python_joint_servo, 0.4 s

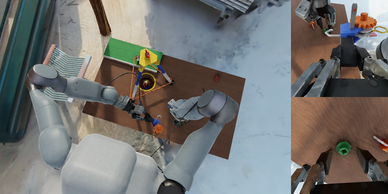R joints -141 -76 44 99 113 -26 4, 337 -249 170, -10 -16 -98, 84 -54 1, 48. L joints -14 -47 99 -102 -60 -11 21, 283 -62 285, -12 -86 -49, -99 6 14, 24. Camera 115 -83 1541, 23 7 -97, 30 -95 0
right.servo_j([-2.458, -1.320, 0.764, 1.726, 1.964, -0.447, 0.070])
right.gripper.move(0.048)
left.servo_j([-0.245, -0.820, 1.721, -1.784, -1.041, -0.198, 0.358])
left.gripper.move(0.024)

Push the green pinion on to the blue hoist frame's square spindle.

right.servo_j([-2.478, -1.321, 0.767, 1.709, 1.969, -0.447, 0.072])
right.gripper.move(0.005)
left.gripper.move(0.000)
